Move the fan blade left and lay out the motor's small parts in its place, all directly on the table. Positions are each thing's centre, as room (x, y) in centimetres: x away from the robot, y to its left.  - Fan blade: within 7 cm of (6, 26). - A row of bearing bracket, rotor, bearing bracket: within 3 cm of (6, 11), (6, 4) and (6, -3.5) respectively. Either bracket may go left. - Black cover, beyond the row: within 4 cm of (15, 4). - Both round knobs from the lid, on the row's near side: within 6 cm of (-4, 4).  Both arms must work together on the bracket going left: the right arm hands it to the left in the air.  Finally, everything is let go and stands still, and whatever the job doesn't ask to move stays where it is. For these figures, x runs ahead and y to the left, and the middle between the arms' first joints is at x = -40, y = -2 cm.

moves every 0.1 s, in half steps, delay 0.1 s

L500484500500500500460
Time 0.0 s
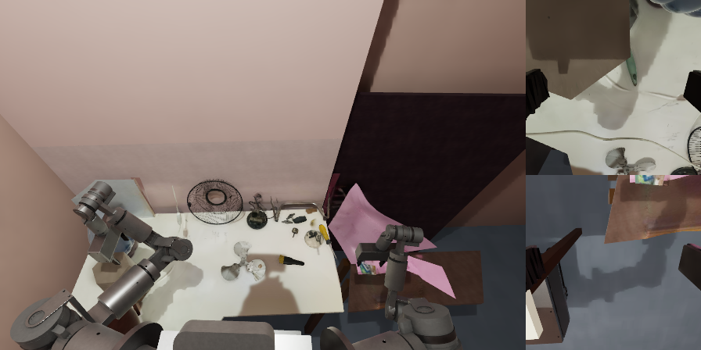C550 R617807368503600498600497498096e623787314 L348757361499600501500499600096e400740359

L500468500500500500460
L514448514500514500460e530434512
L532430525500526500468e551412507
L555428541500530497488
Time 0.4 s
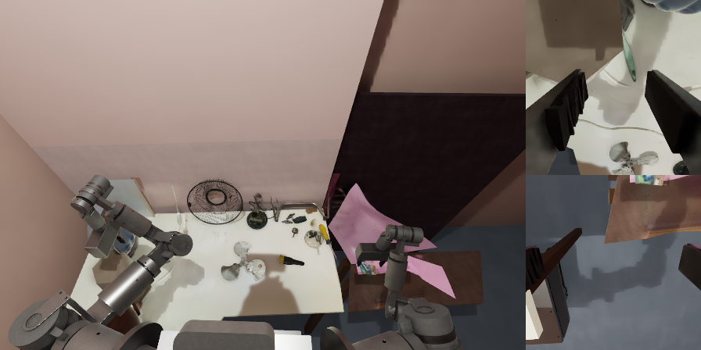C550 R617807368503600498600497498096e623787314 L350749363499600501507499600036e403732360

L566434552500530500500
L571436553500530500500
L571438553500528500500e555430477
L572438555500528500500e553428476
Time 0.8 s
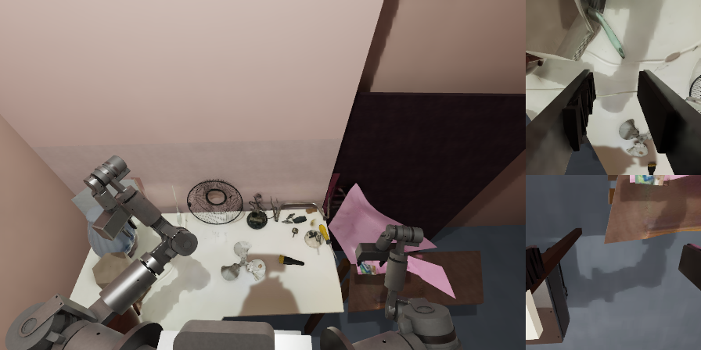C550 R617807368503600498600497498096e623787314 L364734374499600501529500596029e413719358

L578436555499532499500
L543464530499518499500
L509490505
hold
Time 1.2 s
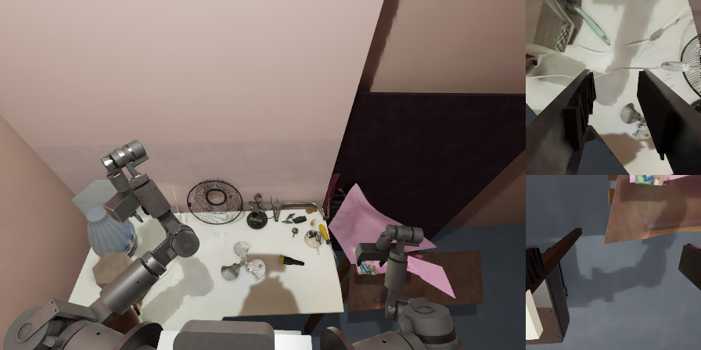C550 R617807368503600498600497498096e623787314 L376725382500600500544500590029e420708355

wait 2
L500500503501500501500e501502499
L499502513504500504500e501508499
L499506524507498507500e499516499
L501508534510498510500e499526499
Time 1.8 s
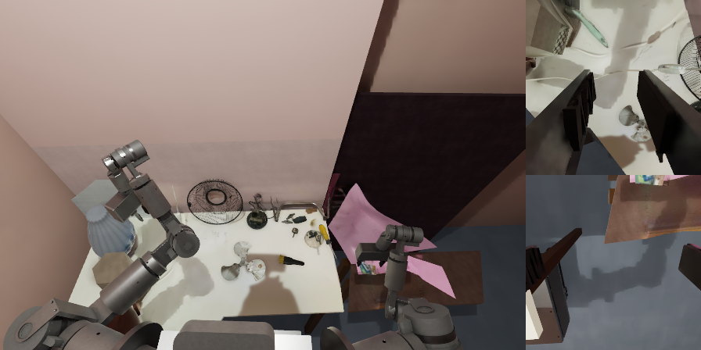C550 R617807368503600498600497498096e623787314 L375725384498600502544499590029e420709355

L502510544512498511500e497530497
L507512554514500514500e497538494
L517514560516502515500e497544492
L528516566517502514500e496548490
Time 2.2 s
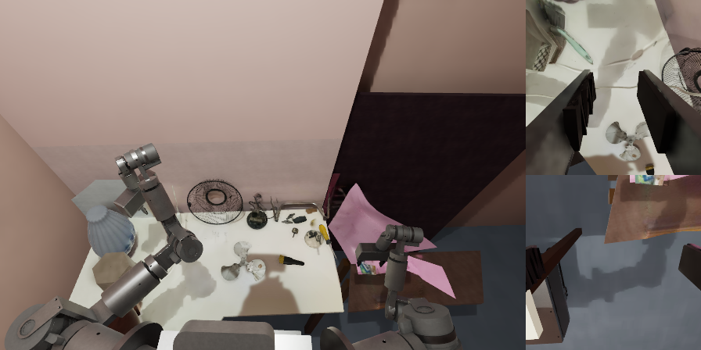C550 R617807368503600498600497498096e623787314 L377727395489599512544493590029e419716354

L540520566519502512500e494552489
L554528568519504509500e495556485
L568538562516506507500e494556483
L583546555514508505500e494558480
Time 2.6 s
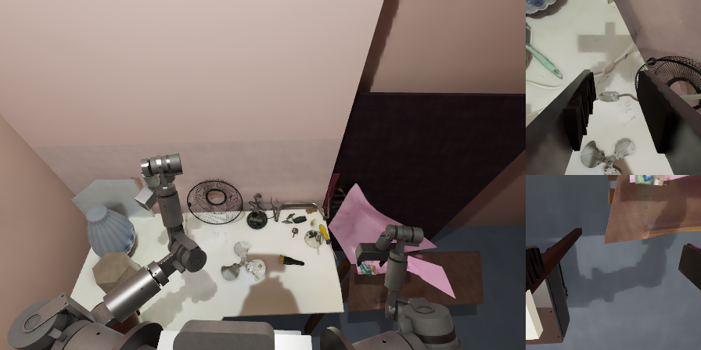C550 R617807368503600498600497498096e623787314 L387732410482595527547484587029e418727351

L599558544510510501500e494558478
L613572533507510498500e492558473
L618586515503510497500e492560470
L626600498498510493500e491558469
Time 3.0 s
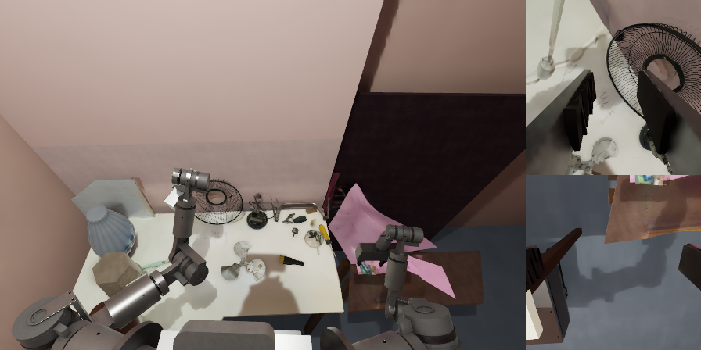C550 R617807368503600498600497498096e623787314 L410746419485592535553477582029e417740346

L627610480494508492500e492556468
L624618460488508492500e491552466
L616624442483506492500e492548465
L603622427481502493500e492544465
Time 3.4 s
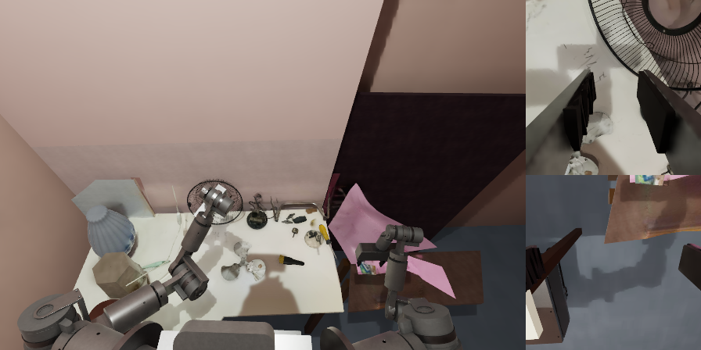C550 R617807368503600498600497498096e623787314 L438770414494595530556479580029e415752339

L594620416480502492500e492544465
L577612410479500493500e492538468
L566604408479498496500e494532469
L554592411480496498500e494528472
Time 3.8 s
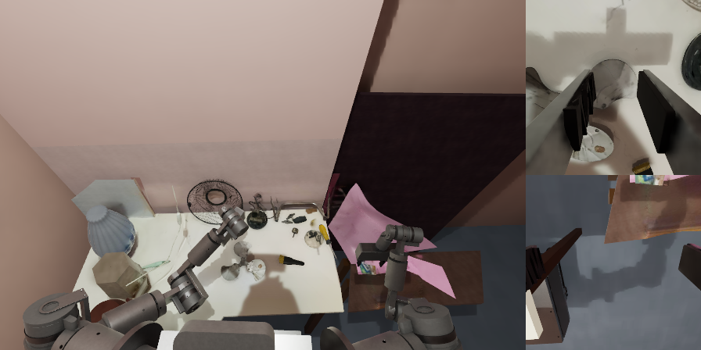C550 R617807368503600498600497498096e623787314 L458795395499599514555488583029e413760332

L539574421482496499500e495522476
L528560433484498499500e497518480
L520542450489498500500e497514486
L511524471494498500500e498506493
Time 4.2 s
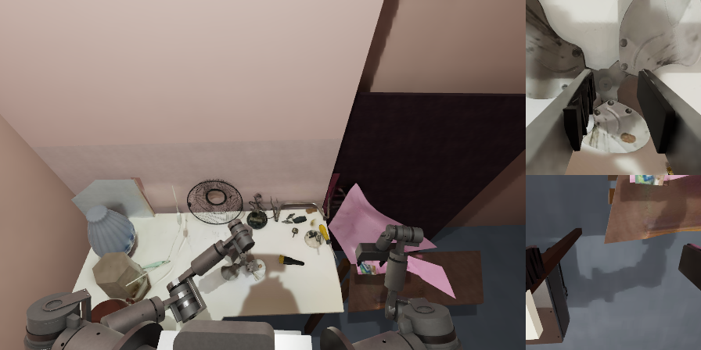C550 R617807368503600498600497498096e623787314 L466810379500600502553498585029e412765328

L504508490e498504496
L503502497
hold
hold
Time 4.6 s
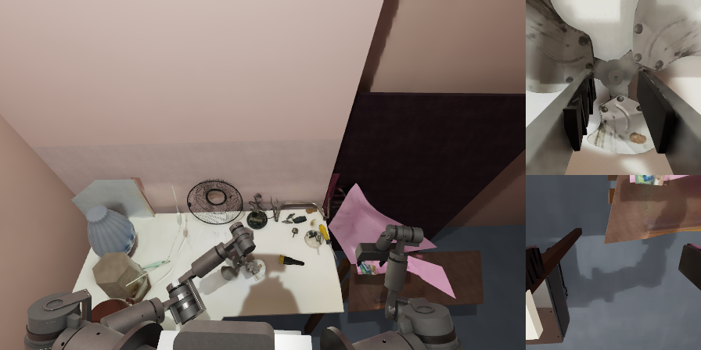C550 R617807368503600498600497498096e623787314 L467812377500600500552500585029e412766326

hold
L504518498e498504496
L507552496e497512489
L506558494e495512487
L501528496e497506494
L499504499
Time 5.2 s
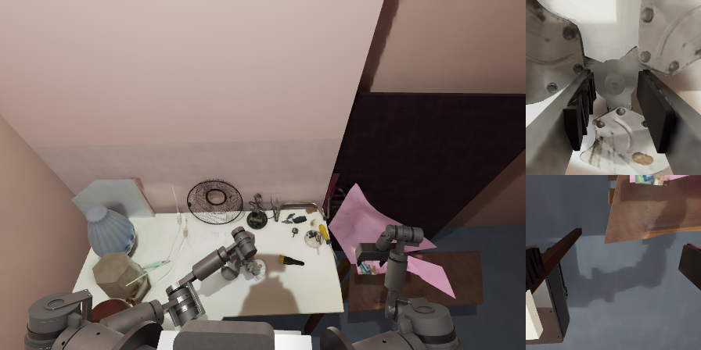C550 R617807368503600498600497498096e623787314 L468821376501600500552500586029e411768325

hold
hold
hold
L501500499500500500471
L501500499500500500471
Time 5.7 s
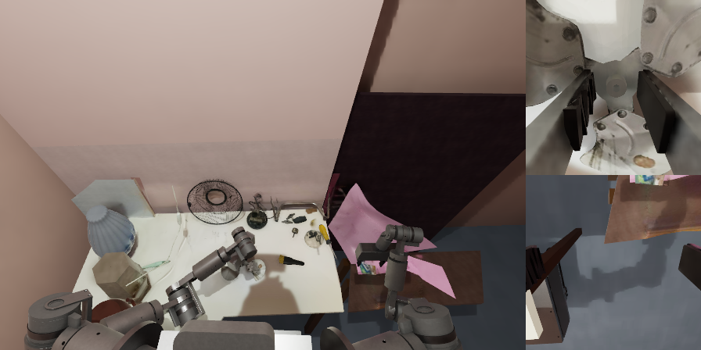C550 R617807368503600498600497498096e623787314 L468821376500600500552500585021e411768325

L500500500500500500488
L500500500500500500488
L500500500500500500488
L500484500
L500468500
L482448502
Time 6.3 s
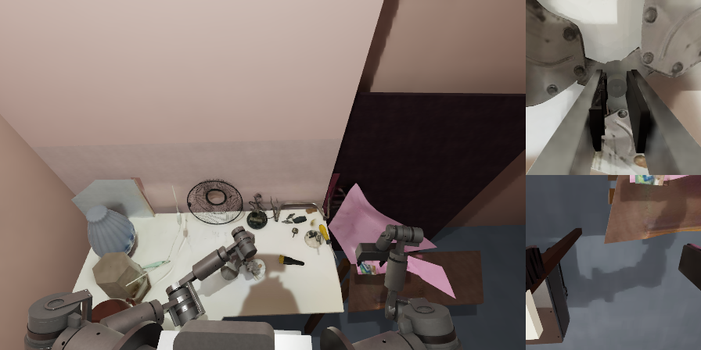C550 R617807368503600498600497498096e623787314 L468819376500600500552500585013e411767325

L462432502e471498533
L476460502e474498530
L492490506
hold
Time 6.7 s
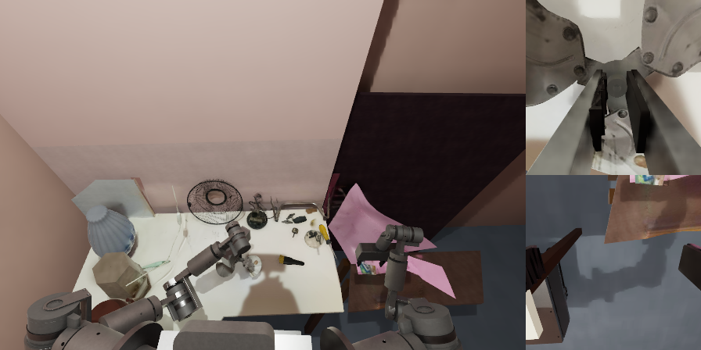C550 R617807368503600498600497498096e623787314 L463809376500600500552500585013e408767329

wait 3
L494500503e500502497
L475498512503504497490e494514489
L445496520503508494490e487528476
L414502523503506494490e484538465
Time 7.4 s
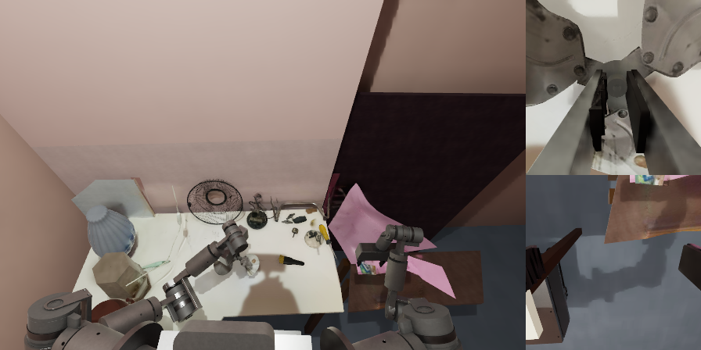C550 R617807368503600498600497498096e623787314 L459808379502600502554498584013e406769327

L386510521e481544457
L364518509e478544454
L348526494499496501490e478544451
L358530481496494504490e480536454
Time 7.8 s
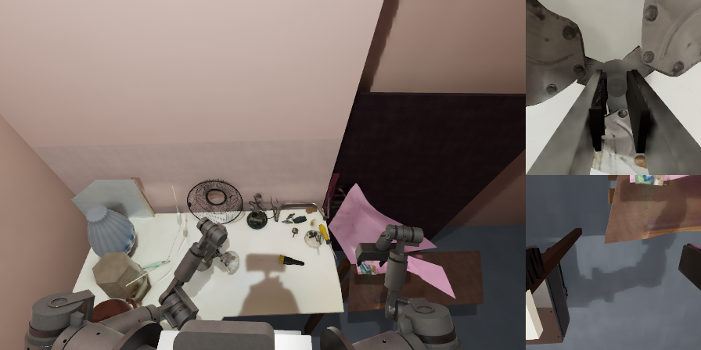C550 R617807368503600498600497498096e623787314 L432811382503600503555496583013e403778319

L381528475494492506490e485526464
L430518480496496504490e491516478
L473508491e497506492
L496502499
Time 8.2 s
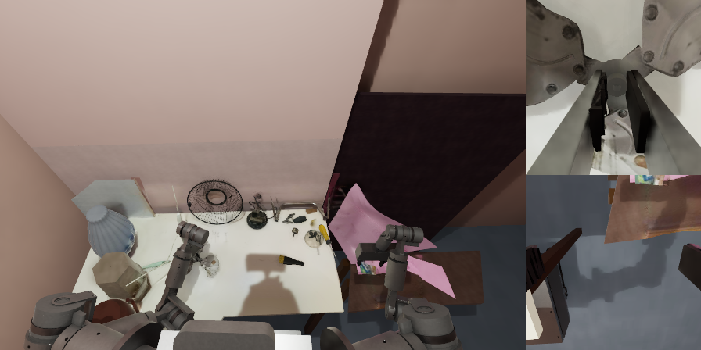C550 R617807368503600498600497498096e623787314 L411815378500600500552500585013e400783312

hold
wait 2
L500510500e497504494
L500530500e494510486
L500534497e493510485
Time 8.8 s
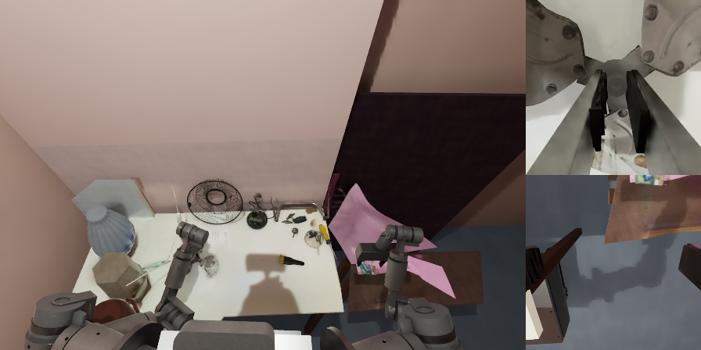C550 R617807368503600498600497498096e623787314 L411817378500600500552500585013e399783312

L500516497e496506493
hold
hold
hold
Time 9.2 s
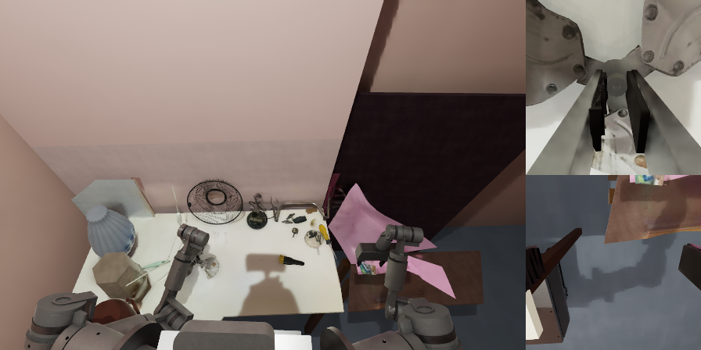C550 R617807368503600498600497498096e623787315 L411820378500600500552500585013e398784310

hold
R500490500500500500460 L500500500500498500528
R500478500500500500460 L500500500500498500528
R494470506503502500483 L500484500500500500512
R489466509507504501494 L500468500e481500523
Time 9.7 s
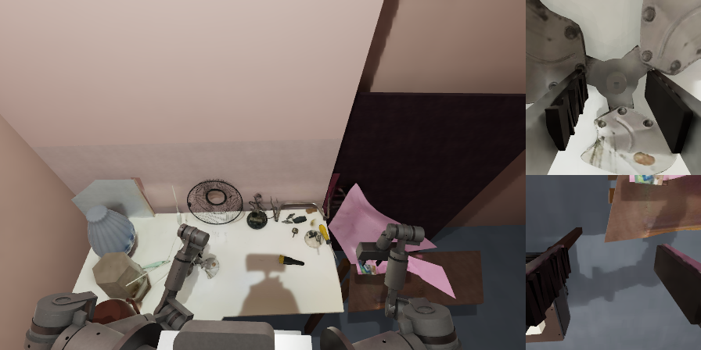C550 R617804368503600498600497497058e623786317 L410820378500600500552500586040e399784311

R482458513513506501500 L521450507501488499500e498486534
R476452519514506500500e496486527 L539440515500476500500
R486472512508504500500e503490517 L527464509500486500500
R499494504 L507492504
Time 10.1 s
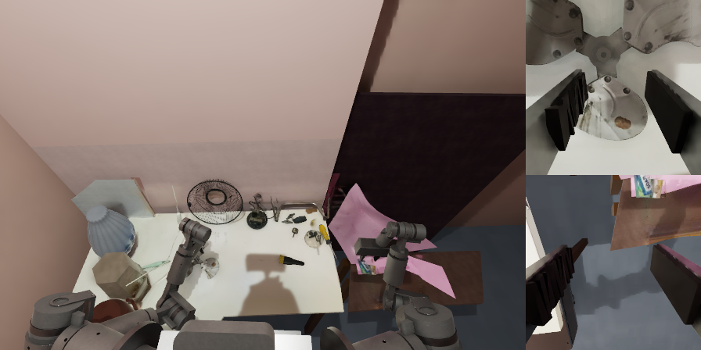C550 R613795371503600506600498493055e622784321 L415810379500600500543500590040e401780316

L501500499
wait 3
R492504509e494500503
R464512535501502501500e478498512
R427524565503504503500e458496524
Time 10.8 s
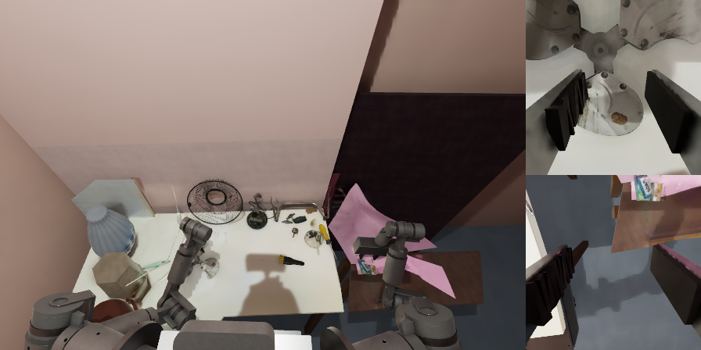C550 R611796373503600507600498492054e620784323 L416809379500600500543500590040e401780316

R393532589506504503500e441490533
R363536604508504500500e427484541
R339540609511506500500e418478546
R329538605514506500500e418472546
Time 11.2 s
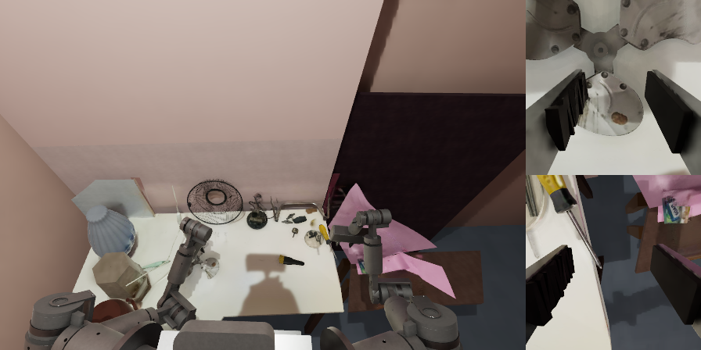C550 R586803394502599513599499487054e607781330 L416809379500600500543500590040e401780316

R328534593514506497500e418464546
R339528582517508497500e420462543
R358524574520508497500e430462536
R387518558517506497500e443464528
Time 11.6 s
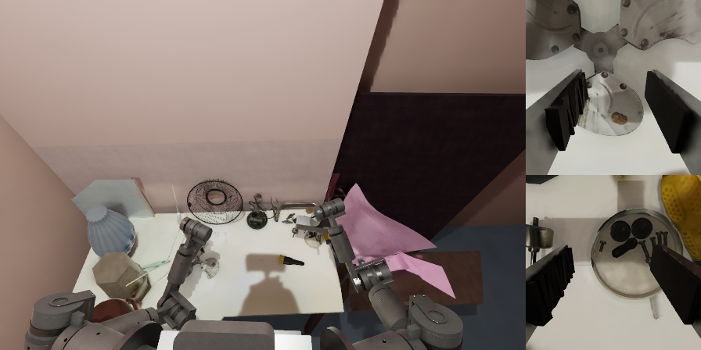C550 R550811415505597525598500481054e591774339 L416809379500600500543500590040e401780316

R420510540514504497500e455472521
R454504525510504498500e475482512
R485500507e490492504
hold
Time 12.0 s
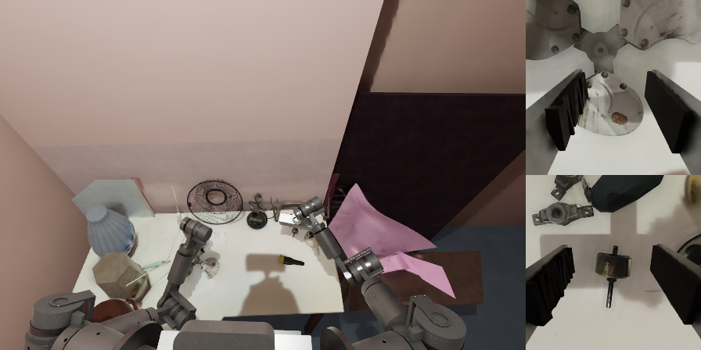C550 R536813422508594534597500477054e582769343 L416809379500600500543500590040e401780316

hold
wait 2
R499520499e500506494
R503556494e505518483
R505562491e505520480
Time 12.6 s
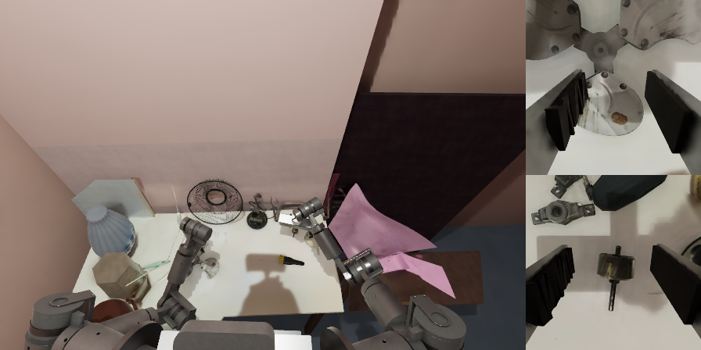C550 R535816422508594534597500477054e582770342 L416809379500600500543500590040e401780316

R503532494e501510490
R500508497
hold
hold
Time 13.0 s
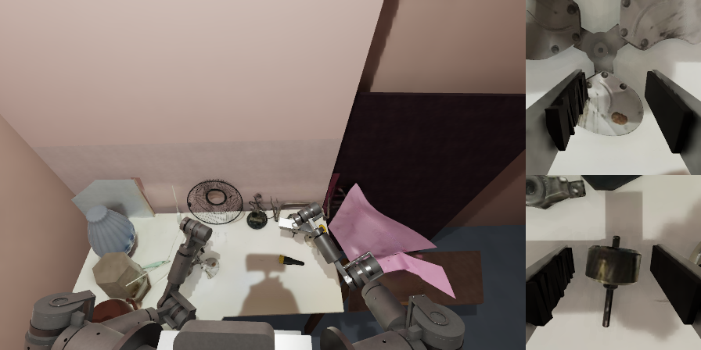C550 R536822421508594534597500477054e583772340 L416809379500600500543500590040e401780316

hold
R500500500500502500460
R500500500500502500460
R500500500500500500465
R500500500500500500465
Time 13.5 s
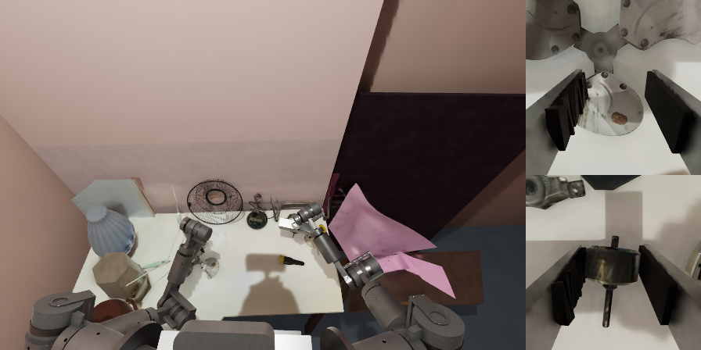C550 R536822421508594534597500477036e583772340 L416809379500600500543500590040e401780316

R500500500500500500465
R500484500
R500468500
R491446497500486500490
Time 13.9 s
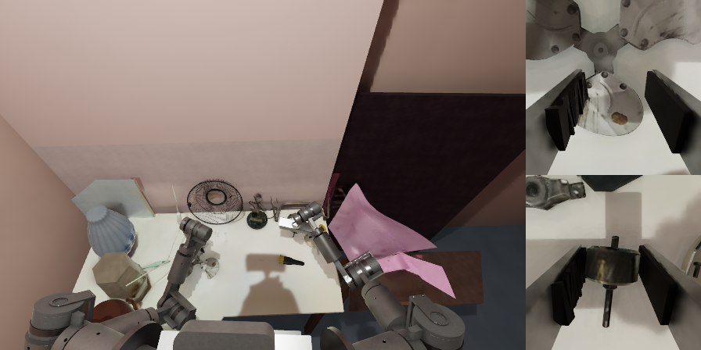C550 R536820421508594533597500477036e583772340 L416809379500600500543500590040e401780316

R481430493500474500490
R489458497500486500490
R499490501
hold
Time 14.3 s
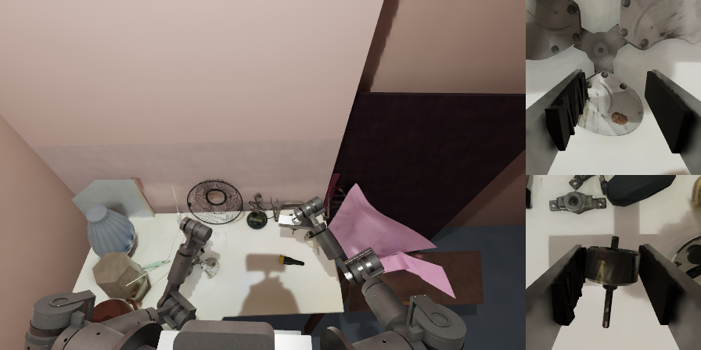C550 R533811420504594534599500488036e583769343 L416809379500600500543500590040e401780316

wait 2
R454506487500484500490e483498498
R342522446497450500490e436492489
R240532393497416500490e391480479
R205526352499404501490e373472468
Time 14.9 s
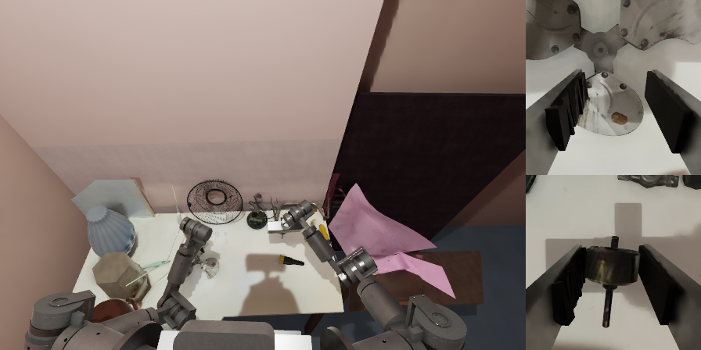C550 R510814412495594533599500515035e574768341 L416809379500600500543500590040e401780316

R246518346501414501490e383470463
R339508391504444501490e423478471
R442502456503480500490e470490488
R493500493
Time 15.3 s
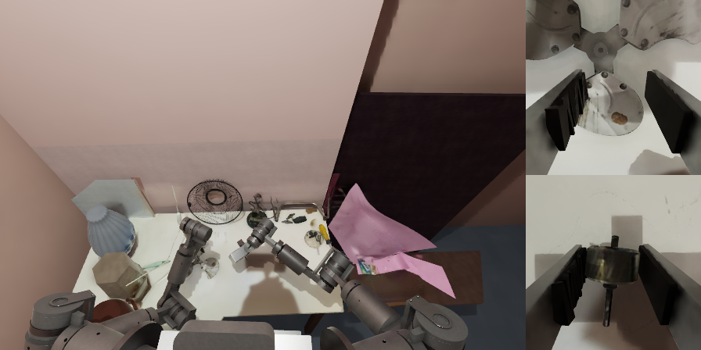C550 R466817386479594527579500562035e555763335 L416809379500600500543500590040e401780316

hold
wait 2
R500508500e499500499
R500526500e500506494
R500530500e500508492
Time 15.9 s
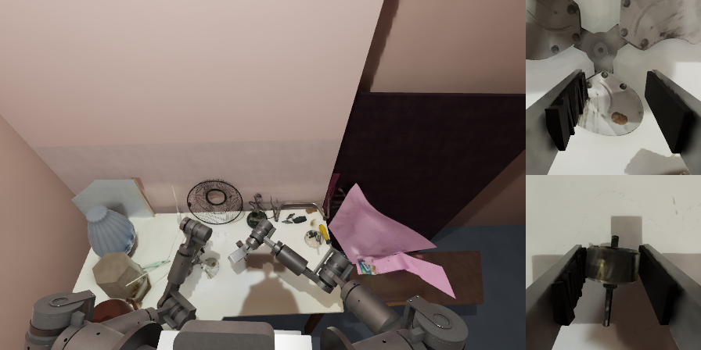C550 R465819386478594527578500562035e554763335 L416809379500600500543500590040e401780316

R501516499e498502496
hold
hold
hold
